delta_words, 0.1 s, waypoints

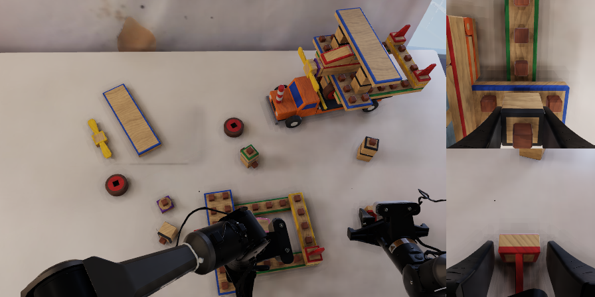R 340 827 283, -4 64 76, 100 0 5, 45. L 28 776 160, -1 100 1, 14 1 -99, 31. Camera 845, 0 88 48, 100 0 0

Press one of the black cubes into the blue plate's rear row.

R right 0 tipaway 0 open 1 L down 8 tipaway 0 close 31
